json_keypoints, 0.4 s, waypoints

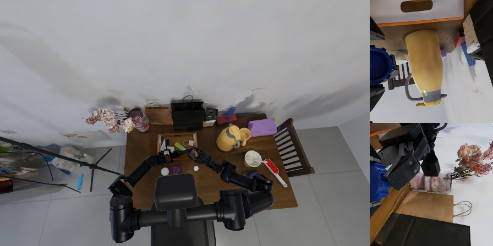R 362 -99 162, 63 76 -16, 77 -64 1, 52. L 368 -87 164, 20 -97 -14, -16 -17 97, 67. Camera 79 -47 1308, 42 -2 -91, -9 -100 -2
{"right": {"points": [286.0, -189.4, 181.9, 334.2, -75.5, 161.9, 389.6, -121.8, 162.6]}, "left": {"points": [344.1, 29.2, 180.0, 360.7, -94.7, 206.0, 374.7, -79.9, 121.1]}}

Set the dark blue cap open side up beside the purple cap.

{"right": {"points": [286.1, -189.7, 181.6, 337.0, -78.0, 161.7, 387.1, -119.7, 162.4]}, "left": {"points": [344.5, 29.6, 179.4, 362.7, -92.6, 195.9, 373.5, -81.3, 130.4]}}
